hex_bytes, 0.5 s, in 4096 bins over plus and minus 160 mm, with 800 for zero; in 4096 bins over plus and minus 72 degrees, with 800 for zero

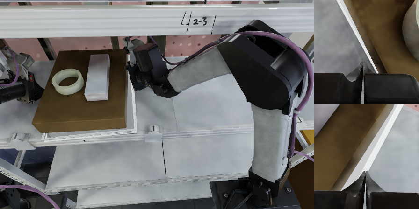R -74 504 504, -50 47 73, 82 0 57, 0. L -396 525 454, 34 51 79, 93 -4 -37, 0. Camera 568, 2 79 61, 100 -3 0

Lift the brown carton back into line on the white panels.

90762F7FF87C82D803FFF8B8A4986374884481BFFF
